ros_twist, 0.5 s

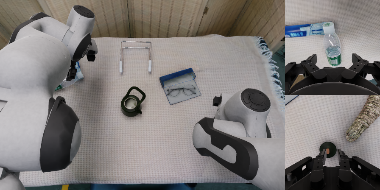R 384 -281 89, 0 0 -100, -16 -99 0, 29. L 626 350 110, -18 46 -87, -93 -36 0, 85. Camera 191 -23 852, 41 4 -91, 5 -100 -2

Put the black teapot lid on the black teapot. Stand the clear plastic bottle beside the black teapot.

right_twist: {linear: {x: -0.012, y: 0.016, z: -0.001}, angular: {x: 0.00, y: 0.00, z: 0.04}}
right_gripper: {position: 0.029}
left_twist: {linear: {x: 0.005, y: 0.022, z: -0.005}, angular: {x: 0.01, y: 0.00, z: 0.02}}
left_gripper: {position: 0.085}
